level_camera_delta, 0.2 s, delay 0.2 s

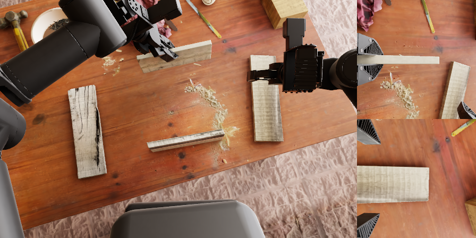R 264 789 343, -3 95 32, 100 4 -2, 108. L -29 752 408, 49 87 7, 21 -4 -98, 14. Camera 868, -1 96 27, 100 2 0

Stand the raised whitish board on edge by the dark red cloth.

R503525502500500498499 L496521507503503502486
